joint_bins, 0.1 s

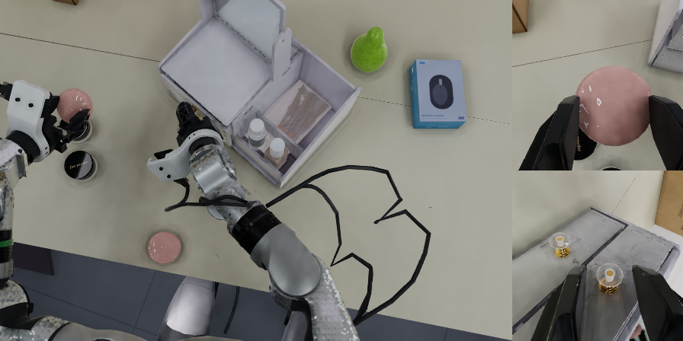R joints -88 18 75 64 -22 14 25, 371 196 88, 64 51 -58, 26 56 78, 34. L joints -2 80 19 12 -56 42 -31, 316 366 137, 81 -12 -57, -15 -99 1, 46. Camera 141 14 853, 21 6 -98, 28 -96 0

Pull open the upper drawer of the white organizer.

128 128 128 127 128 128 128 110 128 128 128 128 128 128 128 138
